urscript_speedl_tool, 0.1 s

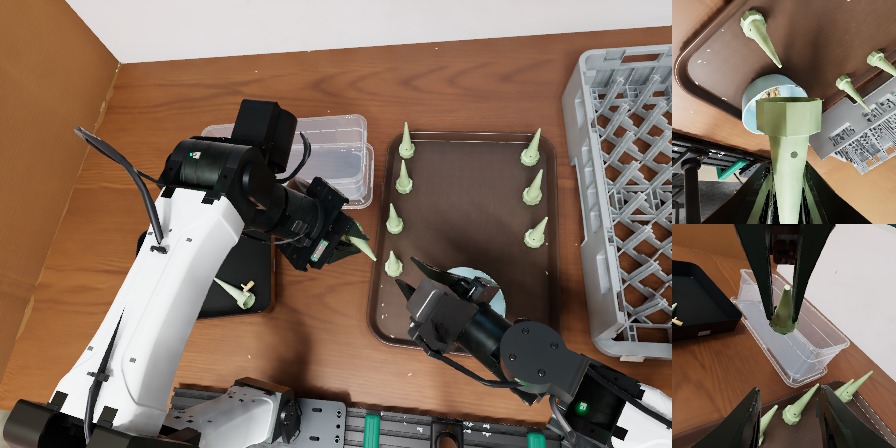R -10 558 158, -69 16 71, 60 -41 68, 30. L -79 542 205, 54 84 0, 60 -38 70, 15. Camera 754, -18 91 39, 98 19 0

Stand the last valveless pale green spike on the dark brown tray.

speedl(in_tool([-0.013, -0.011, 0.008, 0.01, -0.05, -0.04]), a=5) # right
rq_move(173) # right
speedl(in_tool([0.000, 0.000, 0.000, 0.00, 0.00, 0.00]), a=5) # left
rq_move(226) # left
